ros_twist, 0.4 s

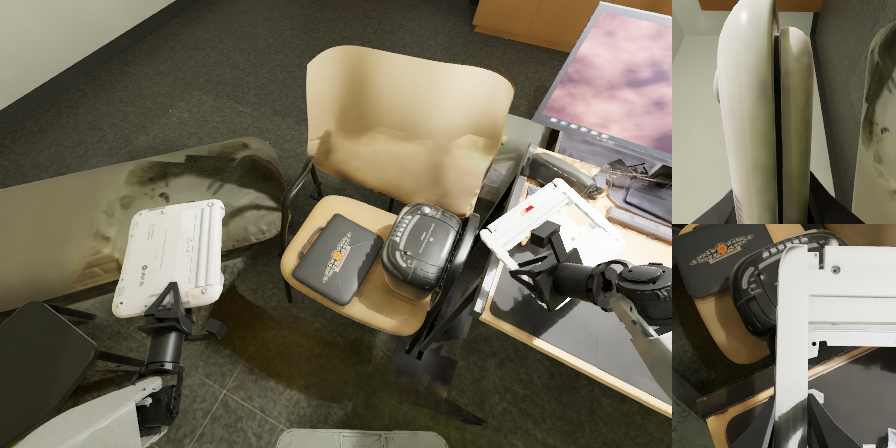R 442 -282 91, 52 36 -77, 58 -81 2, 19. L 410 398 50, 99 11 -2, -2 -1 -100, 29. Base. Camera 162 63 686, 54 2 -84, 2 -100 -1

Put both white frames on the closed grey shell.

right_twist: {linear: {x: -0.001, y: 0.045, z: 0.002}, angular: {x: -0.02, y: 0.02, z: 0.04}}
right_gripper: {position: 0.000}
left_twist: {linear: {x: 0.000, y: 0.000, z: 0.000}, angular: {x: 0.00, y: 0.00, z: 0.00}}
left_gripper: {position: 0.000}
cmd_vel: {linear: {x: 0.000, y: 0.000}, angular: {z: 0.000}}
